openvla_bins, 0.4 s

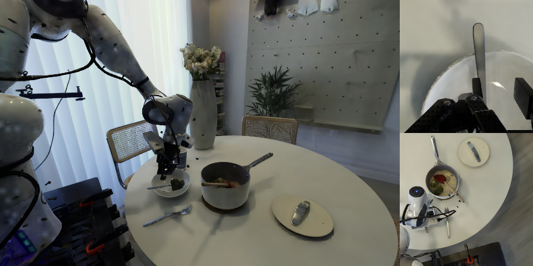R -163 178 821, -31 90 31, -52 -44 73, 32. Camera 559, -2 -94 -35

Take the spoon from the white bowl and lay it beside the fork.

130 156 141 108 111 115 98
